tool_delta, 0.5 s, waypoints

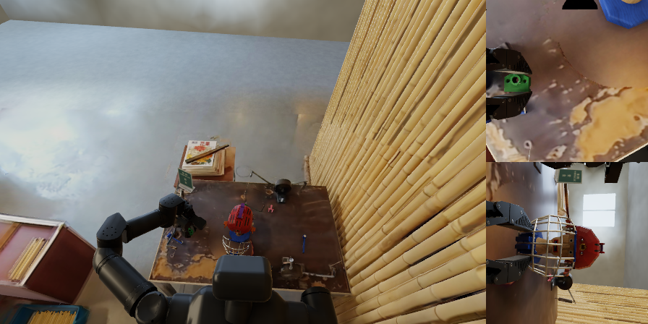R -24 1198 412, 16 9 98, 99 0 -16, 45. L -259 1215 544, 0 100 -1, -58 -1 -82, 32. Camera 1261, 2 75 66, 100 -2 0

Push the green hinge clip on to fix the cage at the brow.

R500500500500500500455 L582504497507506487468
